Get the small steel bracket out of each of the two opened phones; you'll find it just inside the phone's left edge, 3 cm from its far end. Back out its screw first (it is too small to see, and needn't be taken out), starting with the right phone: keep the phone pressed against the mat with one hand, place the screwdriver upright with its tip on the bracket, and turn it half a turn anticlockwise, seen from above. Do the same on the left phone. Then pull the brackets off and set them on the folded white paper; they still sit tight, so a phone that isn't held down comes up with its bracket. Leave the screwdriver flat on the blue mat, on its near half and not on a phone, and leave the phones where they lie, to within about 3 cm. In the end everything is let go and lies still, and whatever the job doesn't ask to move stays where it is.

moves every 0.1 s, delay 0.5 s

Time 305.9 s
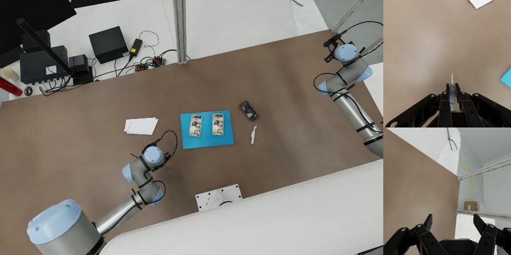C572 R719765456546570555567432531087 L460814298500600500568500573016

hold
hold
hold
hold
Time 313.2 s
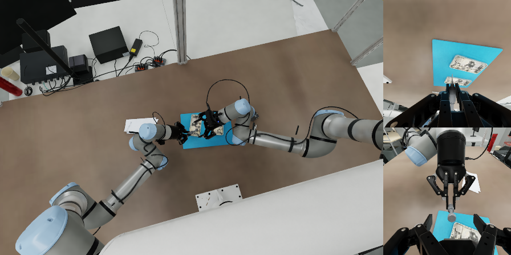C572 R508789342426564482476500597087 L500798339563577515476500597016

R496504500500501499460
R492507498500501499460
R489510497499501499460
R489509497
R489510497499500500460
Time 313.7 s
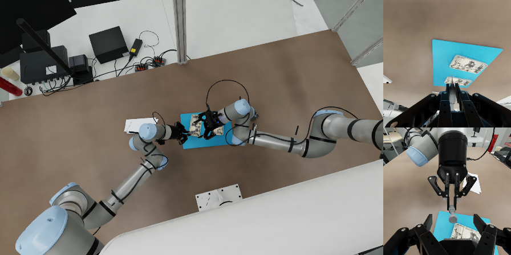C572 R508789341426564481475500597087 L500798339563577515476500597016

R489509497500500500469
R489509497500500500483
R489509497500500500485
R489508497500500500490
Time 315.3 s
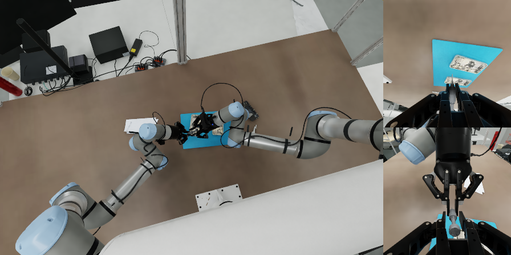C572 R501795339426565481476501597028 L500798339563577515476500597016

L500499500500500500516
L500499500500500500516
L499497500500500500511
L497496499
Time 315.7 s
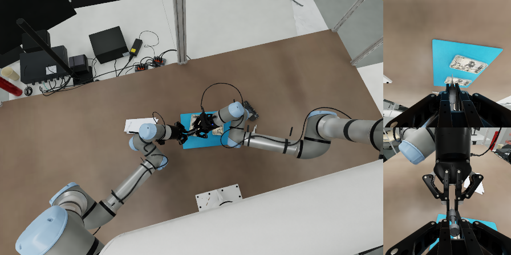C572 R501795340426565481476501597017 L500798339563576515476500597016

L496495499
L495494499
L495494499
L495495499
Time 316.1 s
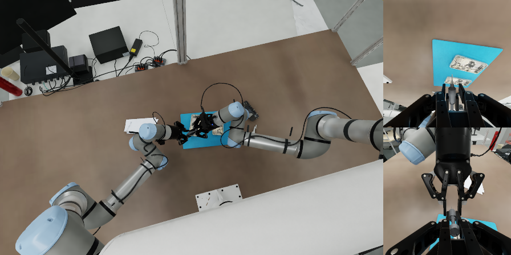C572 R501795339426565481476501597017 L500798339563577515476500597032

L495495499
L495496499
L496496499
L496496500
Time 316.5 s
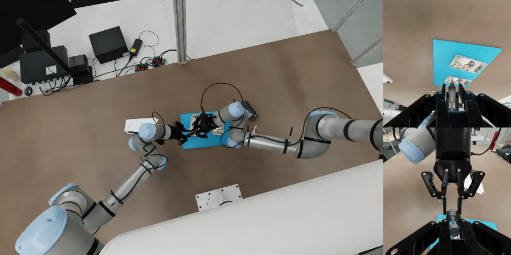C572 R501795339426565481476501597017 L499797339563576515476500597032

L496496500
L496496500
L496497500
L496497499
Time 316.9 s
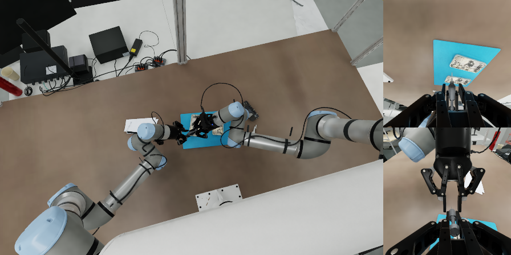C572 R501795339426565481476501597017 L498796339563576515476500597032

L496497499
L497497499
L497496499
L497496500
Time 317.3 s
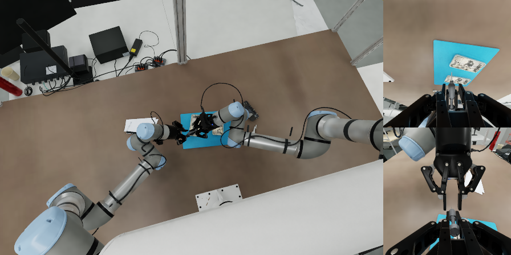C572 R501795339426565481476501597017 L497795339563576515476500597032

L497497500
L497498500
L498499500
hold
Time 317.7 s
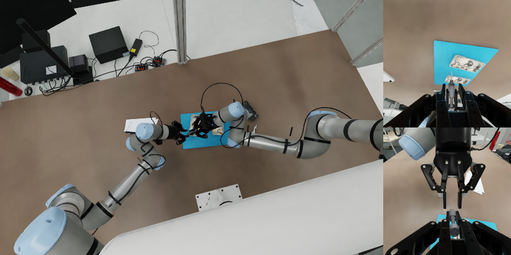C572 R501795339426565481476501597017 L497794338563576515476500597032

hold
hold
hold
hold
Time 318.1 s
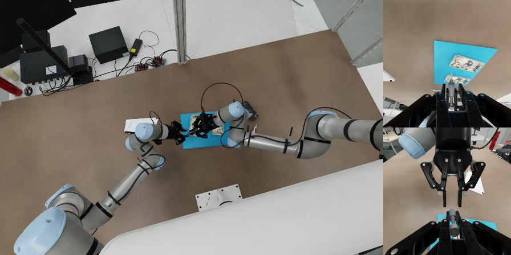C572 R501795340426565481476501597017 L496794338563576515476500597032

R500501501500501499490
R501504506499503497490
R502509513498507492490
R505514522496511487490
R509520531495516482490
R513523538493521477490
R519526544493525473490
R527527548492528470490
R535527551492531468490
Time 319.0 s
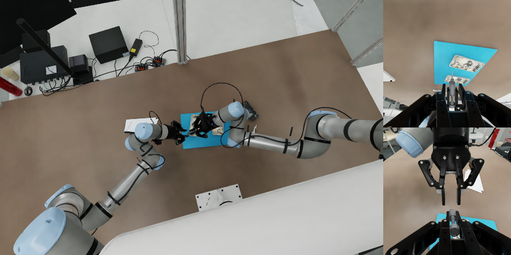C572 R502796341428567482478502598017 L496794338563577515476500597032

R543525551492533467490
R551522549493534466490
R556517545494534467490
R560512541495533468490
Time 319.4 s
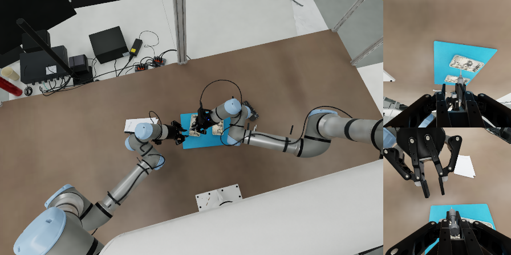C572 R505802349438578489495510599017 L496794338563577515476500597032

R560508535496532470490
R558504529497529472490
R553500523497525476490
R544498517498521480490
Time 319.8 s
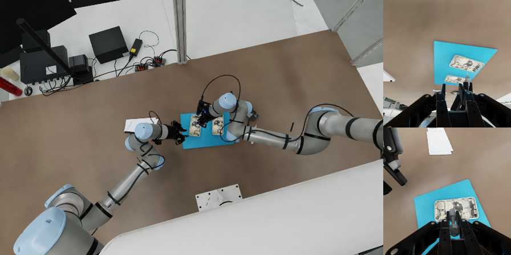C572 R515809361460592497525514596017 L496794338563577515476500597032

R532497512499515486490
R520497507500510491490
R511497504500505495490
R505497502500503498490
